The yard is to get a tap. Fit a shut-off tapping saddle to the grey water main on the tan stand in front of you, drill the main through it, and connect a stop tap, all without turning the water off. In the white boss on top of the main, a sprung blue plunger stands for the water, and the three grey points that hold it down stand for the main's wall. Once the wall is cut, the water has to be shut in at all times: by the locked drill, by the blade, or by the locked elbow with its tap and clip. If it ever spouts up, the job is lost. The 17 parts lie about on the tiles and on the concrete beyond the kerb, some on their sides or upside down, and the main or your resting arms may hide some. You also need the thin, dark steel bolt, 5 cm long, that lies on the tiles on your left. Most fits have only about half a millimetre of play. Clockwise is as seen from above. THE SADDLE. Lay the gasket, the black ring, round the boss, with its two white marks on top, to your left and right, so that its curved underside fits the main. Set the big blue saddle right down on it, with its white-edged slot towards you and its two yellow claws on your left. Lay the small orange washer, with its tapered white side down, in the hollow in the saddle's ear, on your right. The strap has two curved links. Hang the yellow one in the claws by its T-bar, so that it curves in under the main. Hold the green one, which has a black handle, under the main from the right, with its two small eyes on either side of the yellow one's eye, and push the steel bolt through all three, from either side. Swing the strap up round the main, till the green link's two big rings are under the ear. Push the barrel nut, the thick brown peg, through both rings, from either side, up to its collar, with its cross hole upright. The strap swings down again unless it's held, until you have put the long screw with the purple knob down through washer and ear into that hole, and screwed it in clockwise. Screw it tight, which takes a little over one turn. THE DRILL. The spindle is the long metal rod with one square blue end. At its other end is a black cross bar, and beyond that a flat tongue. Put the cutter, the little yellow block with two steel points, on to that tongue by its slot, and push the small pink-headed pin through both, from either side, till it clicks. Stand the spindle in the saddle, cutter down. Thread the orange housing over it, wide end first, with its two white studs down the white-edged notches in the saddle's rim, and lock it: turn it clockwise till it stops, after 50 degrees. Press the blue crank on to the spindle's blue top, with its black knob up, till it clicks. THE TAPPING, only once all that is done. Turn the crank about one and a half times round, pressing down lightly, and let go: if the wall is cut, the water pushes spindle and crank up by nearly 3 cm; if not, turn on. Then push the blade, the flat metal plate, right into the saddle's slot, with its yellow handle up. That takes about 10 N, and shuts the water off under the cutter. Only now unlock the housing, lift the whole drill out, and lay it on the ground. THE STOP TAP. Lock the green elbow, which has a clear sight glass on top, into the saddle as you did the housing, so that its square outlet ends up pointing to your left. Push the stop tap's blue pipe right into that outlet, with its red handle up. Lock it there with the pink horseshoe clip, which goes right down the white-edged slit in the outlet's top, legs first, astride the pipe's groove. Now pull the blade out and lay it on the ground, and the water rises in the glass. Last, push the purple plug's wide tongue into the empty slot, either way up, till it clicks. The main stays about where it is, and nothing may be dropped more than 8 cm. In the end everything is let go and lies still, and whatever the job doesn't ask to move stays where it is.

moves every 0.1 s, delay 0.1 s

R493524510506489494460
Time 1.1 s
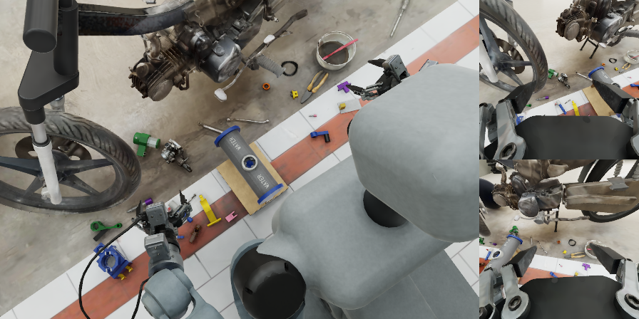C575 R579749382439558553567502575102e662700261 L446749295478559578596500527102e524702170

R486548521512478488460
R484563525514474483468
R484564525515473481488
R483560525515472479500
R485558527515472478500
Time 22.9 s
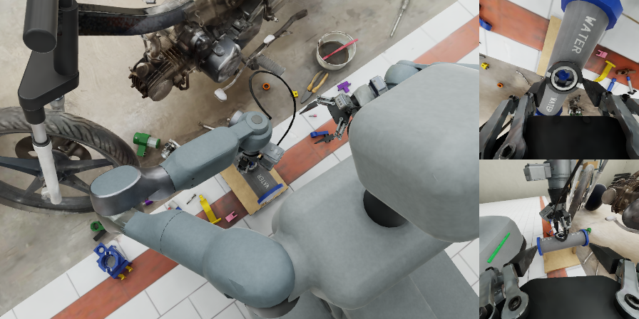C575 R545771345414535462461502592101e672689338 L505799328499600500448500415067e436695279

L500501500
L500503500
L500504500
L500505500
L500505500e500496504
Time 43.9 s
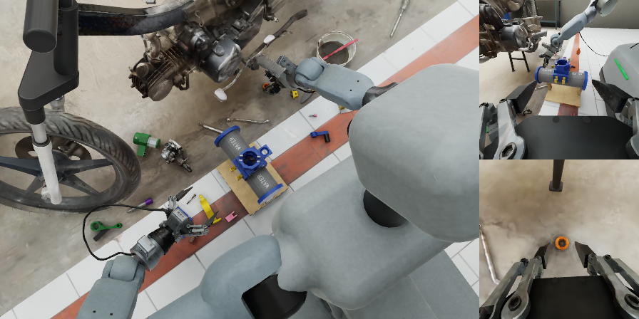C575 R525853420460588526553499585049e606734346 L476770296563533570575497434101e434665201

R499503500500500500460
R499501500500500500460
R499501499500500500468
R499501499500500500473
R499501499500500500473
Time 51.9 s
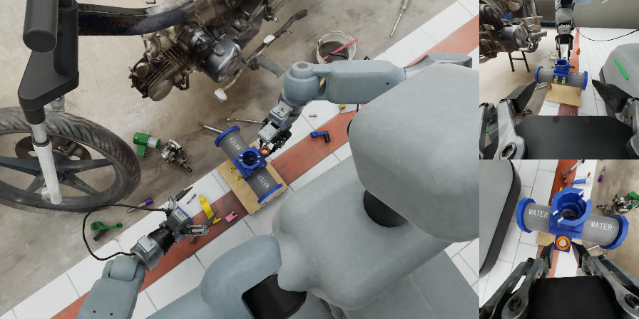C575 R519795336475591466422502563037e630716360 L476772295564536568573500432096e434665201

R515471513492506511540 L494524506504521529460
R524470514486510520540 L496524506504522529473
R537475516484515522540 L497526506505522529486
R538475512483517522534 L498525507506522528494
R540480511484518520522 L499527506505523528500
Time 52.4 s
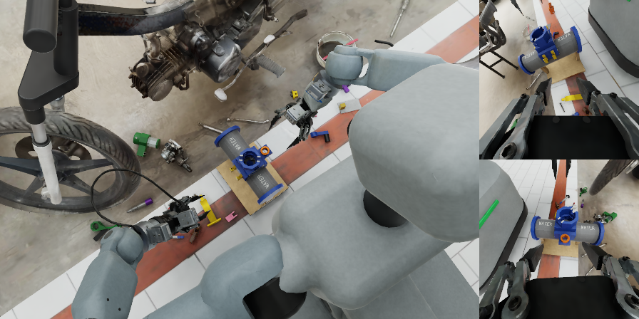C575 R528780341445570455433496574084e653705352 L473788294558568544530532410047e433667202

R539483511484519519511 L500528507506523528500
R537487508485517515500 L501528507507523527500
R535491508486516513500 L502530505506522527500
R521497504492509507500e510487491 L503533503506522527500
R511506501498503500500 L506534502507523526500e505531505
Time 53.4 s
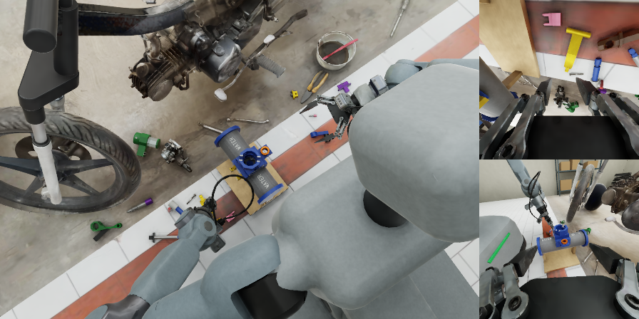C575 R545770346414536463460502592101e671685342 L468822299493591541422521441047e437693210

L505531490502512522500
L503518493501506512500
L503509492
L497501498
hold
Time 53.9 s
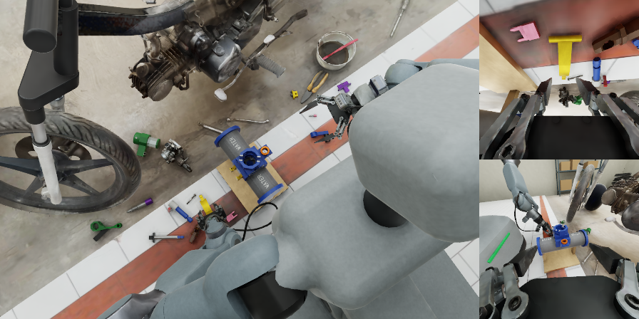C575 R545770346414536463460501592101e671685342 L469832297477586545412502453047e442705214

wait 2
L497506504
L495512507
L495513509
L495510508501499501500
L496507506
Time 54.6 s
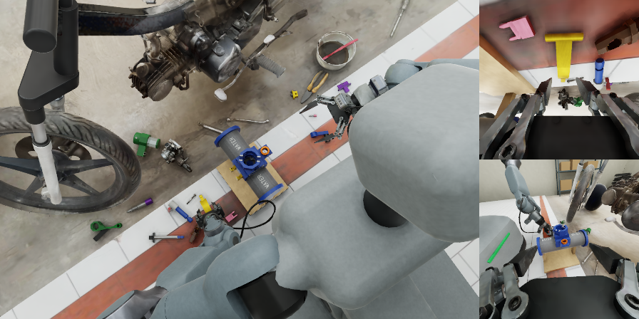C575 R545770346414536463460501592101e671685342 L467836299477586545412501452047e442707215

L499506505
L499505504
L499505505
L499505505
L499505505
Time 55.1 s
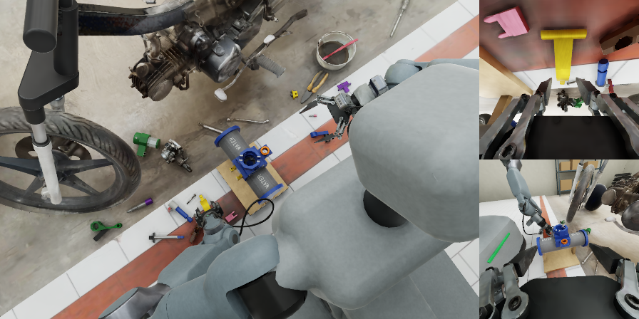C575 R545770346414536463460501592101e671685342 L466839300476586546412501452047e443710217

L500503504
L499502503500500500491
L500502503500500500491
L501501503500500500460
L501500503500500500460
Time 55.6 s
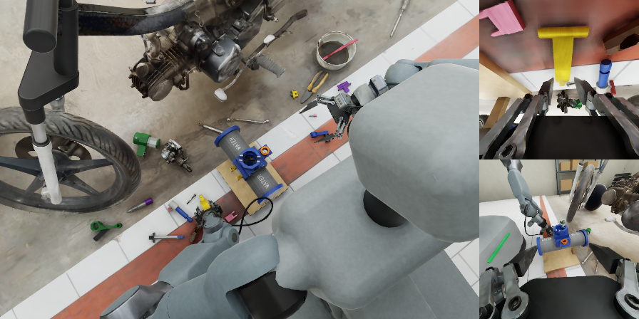C575 R545770346414536463460501592101e671685342 L466840301476586546412501452034e444711218

L501500502500500500472
L501500502500500500477
L501500502500500500477
L501500502500500500477
hold
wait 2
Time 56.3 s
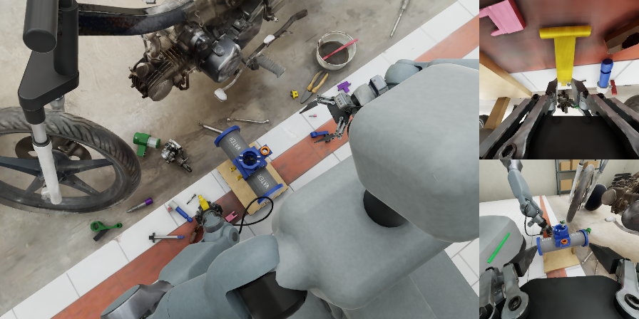C575 R545770346414536463460501592101e671685342 L466840301475586545412500452024e444711218

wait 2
L501488498
L502475497
L503467496500497497490
L504465497500494494490
L502469504498485488490
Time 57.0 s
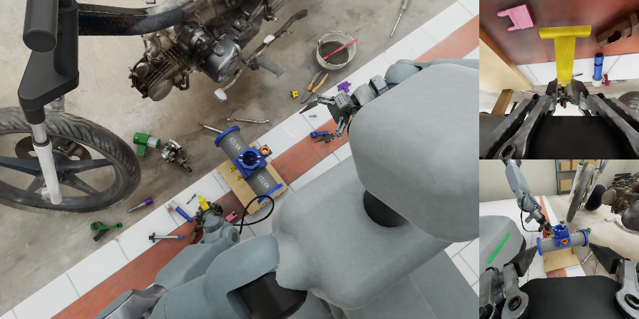C575 R545770346414536463460501592101e671685342 L467832300476587544414502449024e441706215

L500475510496477483490
L497474517497473480490
L496475514496471478490
L497476512496470478490e499493493
L499478511496470479490e501496492
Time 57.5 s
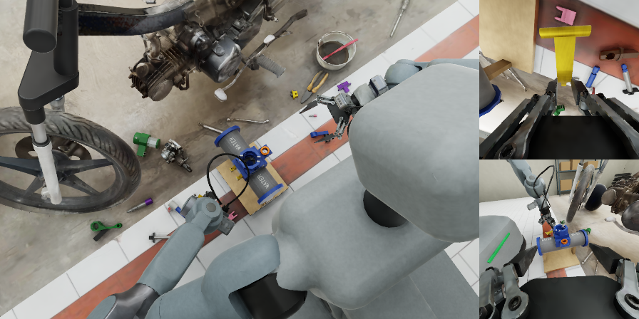C575 R545770346414536463460501592101e671685342 L468821302494596528451521416024e438700213

L503482507495470478490
L504485506494469478490
L504488507494471480490
L506490507495473481490
L509492506495475483490
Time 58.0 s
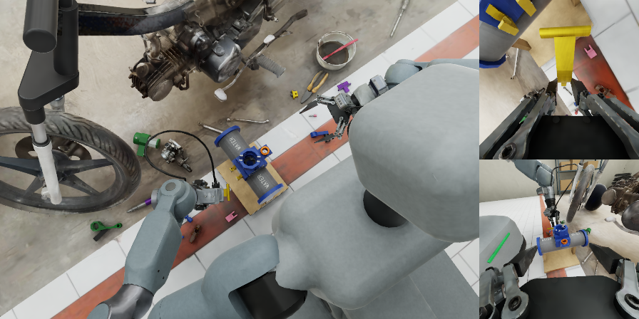C575 R545770346414536463460501592101e671685342 L474812306522595522512520403024e439699211

L510495507496478485490
L513496508496481486490
L512497507496482487490
L512497508497484488490e511512494
L512499507497485489490e512513494
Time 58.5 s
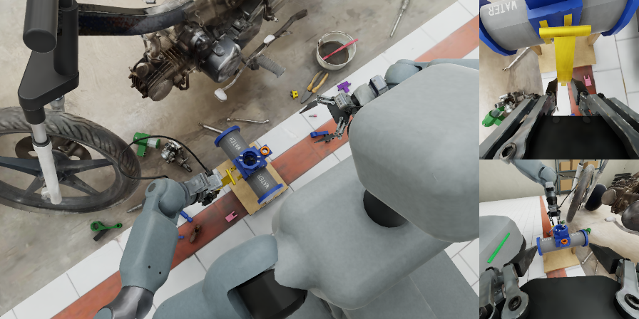C575 R545770346414536463460501592101e671685342 L481809310538588527550504413024e441702210

L508500504498491493490
L500501500499497499490
hold
hold
hold
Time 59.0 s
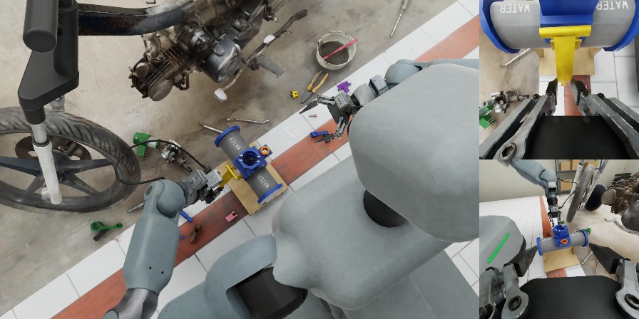C575 R545770346414536463460501592101e671685342 L483809312542586529559498419024e444705209

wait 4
L502501501
L504502502500501500490
L506502503
L506502503501501500490
L506503503
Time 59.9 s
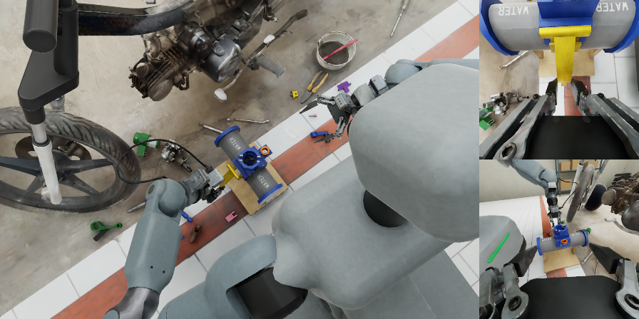C575 R545770346414536463460501592101e671685342 L484809312542586529559499419024e445706209

L506503503500501501490
L506502501
L504500501
L502500501
hold
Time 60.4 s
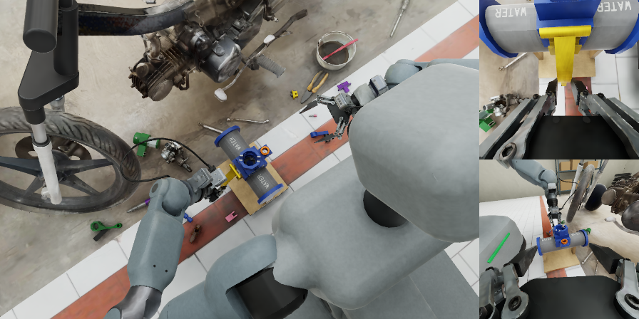C575 R545770346414536463460501592101e671685342 L485810313541586529558500419024e445707210

hold
L502501500
L502501500
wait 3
L501504500
L501507500
L502508500501501498490
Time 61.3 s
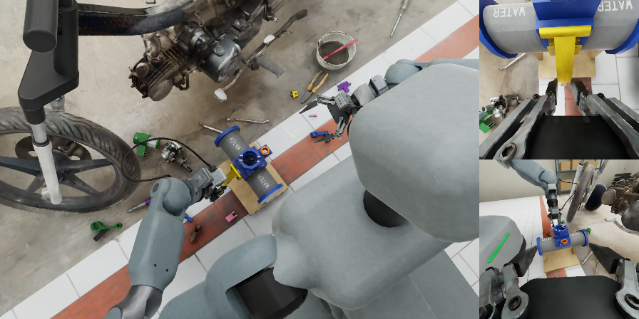C575 R545770346414536463460501592101e671685342 L486811313541586529558499418024e445708210

L501508501
L502509501502499496490
L504507501504499494490
L502507500504499494490
L502508501504499494490
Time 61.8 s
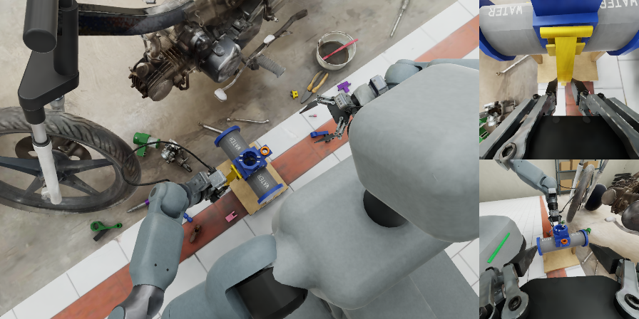C575 R545770346414536463460501592101e671685342 L487814315547582533557500418024e447710210

L503508501504499493490
L502507500504499493490
L502507500503500494490
L502508501503500494490
L503507501504499494490
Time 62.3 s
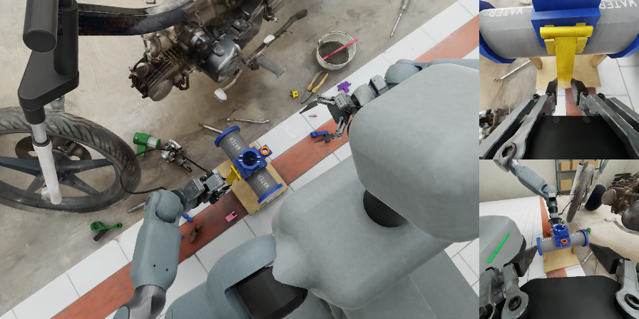C575 R545770346414536463460501592101e671685342 L490817316556572539557500418024e449713210

L502507501504499494490
L503507501504499494490
L503507501504499493490
L503505501504499493490
L503505501504500493490
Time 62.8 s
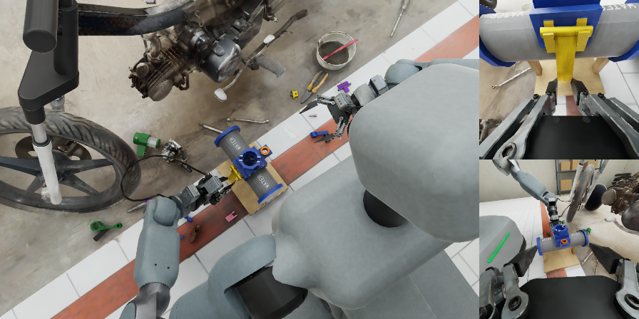C575 R545770346414536463460501592101e671685342 L492819318564561546558500419024e452717212

L502503501503500495490
L502503501503499495490
L504502502504499493490
L503503501503500494490
L500503499
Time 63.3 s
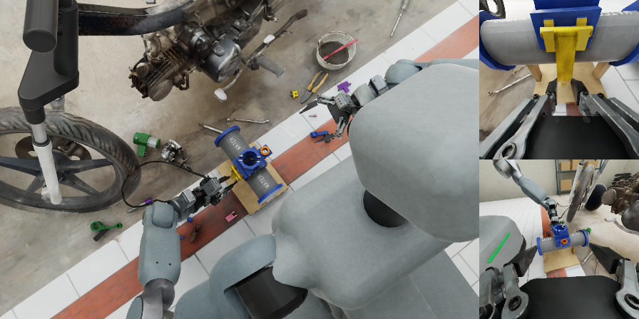C575 R545770346414536463460501592101e671685342 L494819319570550550558500419024e455721215

L499502499
hold
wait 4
L499501499500500500516
L499500499500500500516
L499500499500500500514
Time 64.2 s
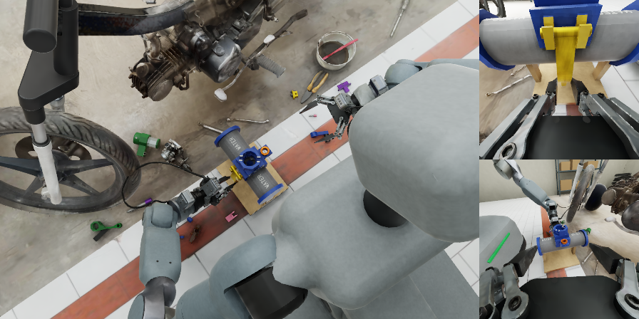C575 R545770346414536463460501592101e671685342 L494820319571549550558500419029e456722216

L500499500500500500505
hold
hold
hold
hold
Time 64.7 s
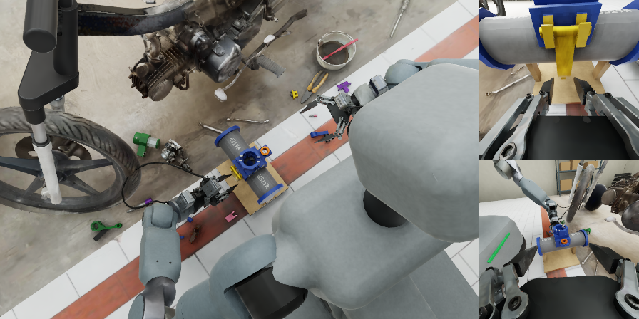C575 R545770346414536463460501592101e671685342 L494820319571549550558499419038e456722216

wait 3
L489495494
L479489487500501501500
L463498483498503508511
L456508484497504513511
L447512483496506517508
